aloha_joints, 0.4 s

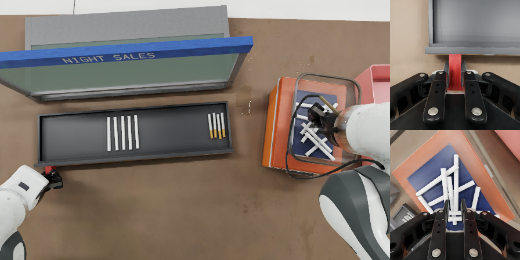R joints 28 -4 -16 -123 -7 129 62, 558 -291 187, 18 -3 -98, -68 -73 -10, 23. L joints 0 -14 -6 -163 2 169 -10, 449 401 44, 34 3 -94, 8 -100 0, 18. Camera 446 18 877, 15 -2 -99, 0 -100 2
[-0.001, -0.249, -0.103, -2.837, 0.038, 2.947, -0.179, 0.20, 0.487, -0.077, -0.271, -2.141, -0.116, 2.244, 1.077, 0.27]

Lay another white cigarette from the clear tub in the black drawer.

[-0.001, -0.249, -0.103, -2.837, 0.038, 2.947, -0.179, 0.00, 0.482, -0.085, -0.272, -2.167, -0.104, 2.276, 1.070, 0.24]
